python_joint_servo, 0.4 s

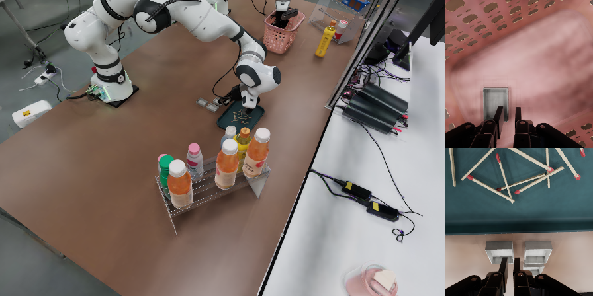R joints 9 52 9 -81 6 91 18, 488 -318 40, -68 3 -73, -5 -100 1, 10. L joints -34 17 20 -142 -15 164 28, 498 447 46, 11 1 -99, -45 -89 -6, 18. Camera 888 -1139 884, -24 54 -81, 87 49 6
right.servo_j([0.153, 0.900, 0.160, -1.417, 0.103, 1.596, 0.320])
right.gripper.move(0.010)
left.servo_j([-0.587, 0.303, 0.342, -2.476, -0.262, 2.867, 0.493])
left.gripper.move(0.018)

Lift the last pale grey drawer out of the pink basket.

right.servo_j([0.150, 0.898, 0.159, -1.324, 0.101, 1.504, 0.326])
right.gripper.move(0.011)
left.servo_j([-0.558, 0.376, 0.312, -2.441, -0.285, 2.895, 0.511])
